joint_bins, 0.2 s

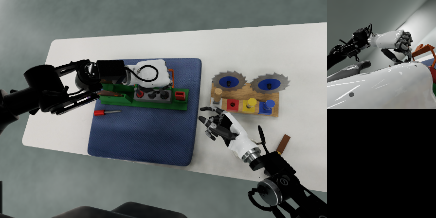R joints 9 -43 38 105 -12 -4 6, 353 -115 200, 41 83 38, 72 -4 -69, 39, tips -36 117 223, -30 171 204, -40 120 159, -60 125 150, -80 130 142. L joints -88 18 15 -71 98 -12 -15, 432 25 148, -22 -12 -97, 50 -87 0, 11, tips 36 130 220, 33 159 207, 41 123 159, 61 128 151, 82 135 145. Camera 228 -136 745, 22 23 -95, 14 -97 -20

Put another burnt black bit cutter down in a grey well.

128 128 128 128 128 128 128 121 128 128 128 128 128 128 128 128 128 128 128 128 128 128 128 129 127 129 129 129 129 129 0 128 128 128 128 128 128 128 128 128 128 128 128 128 128 128
